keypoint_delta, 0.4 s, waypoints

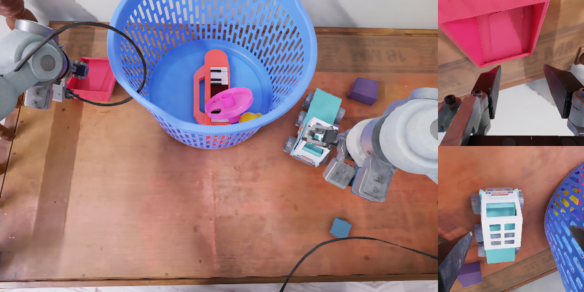R 258 648 249, -7 94 32, -93 -18 32, 96. L -336 722 481, -13 85 51, -97 -22 12, 43. Camera 865, 5 93 36, 100 -5 0

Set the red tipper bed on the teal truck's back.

R500500500496500501504501498 L456581581508518470500511472
